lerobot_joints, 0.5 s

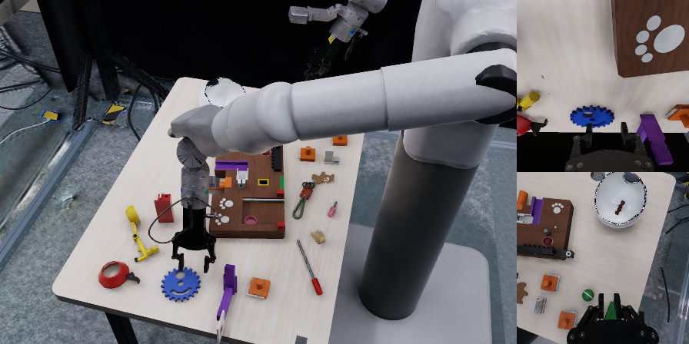R joints 18 86 -65 -124 81 21 -22, 310 -302 152, 47 17 -87, 34 -94 0, 16. L joints -77 12 135 -52 -31 49 -54, 451 276 45, -6 46 -88, -99 -12 0, 47. Camera 167 853 984, 17 -67 -72, -97 -24 0
{"right_j1.pos": 18.4, "right_j2.pos": 86.2, "right_j3.pos": -64.6, "right_j4.pos": -123.6, "right_j5.pos": 81.4, "right_j6.pos": 20.7, "right_j7.pos": -22.1, "right_grip.pos": 23, "left_j1.pos": -76.6, "left_j2.pos": 12.0, "left_j3.pos": 135.1, "left_j4.pos": -51.6, "left_j5.pos": -30.6, "left_j6.pos": 49.4, "left_j7.pos": -53.9, "left_grip.pos": 66}

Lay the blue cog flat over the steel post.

{"right_j1.pos": 18.5, "right_j2.pos": 86.2, "right_j3.pos": -64.6, "right_j4.pos": -123.6, "right_j5.pos": 81.4, "right_j6.pos": 20.7, "right_j7.pos": -22.1, "right_grip.pos": 21, "left_j1.pos": -72.7, "left_j2.pos": 9.8, "left_j3.pos": 132.0, "left_j4.pos": -45.6, "left_j5.pos": -21.8, "left_j6.pos": 47.6, "left_j7.pos": -59.5, "left_grip.pos": 66}
